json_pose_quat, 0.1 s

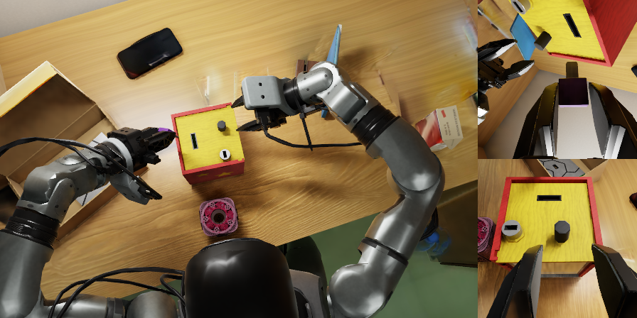R 319 -26 167, -4 82 -58, 100 4 -1, 36. L 301 102 195, 39 -67 -64, 40 74 -54, 21. Camera 97 10 942, 19 -3 -98, -15 -99 0
{"right": {"position": [0.319, -0.026, 0.167], "rotation": [0.334, -0.616, -0.639, -0.317], "gripper": 0.036}, "left": {"position": [0.301, 0.102, 0.195], "rotation": [0.263, 0.124, 0.896, -0.335], "gripper": 0.021}}

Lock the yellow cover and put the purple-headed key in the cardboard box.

{"left": {"position": [0.301, 0.105, 0.191], "rotation": [0.257, 0.103, 0.900, -0.337], "gripper": 0.000}}
